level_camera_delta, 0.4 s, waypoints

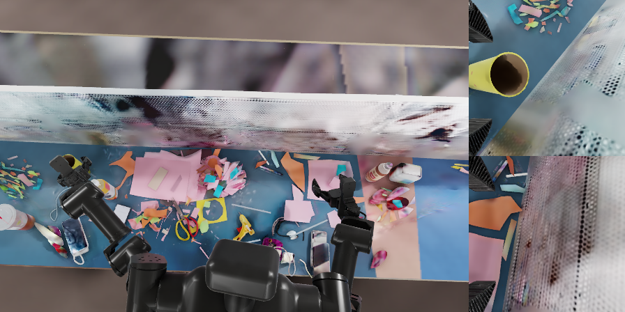R 403 1270 364, -14 59 80, 98 0 17, 105. L -684 1291 411, -54 65 54, 71 0 71, 92. Camera 1489, 1 94 34, 100 -1 0

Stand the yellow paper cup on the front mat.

L464537522500500499492
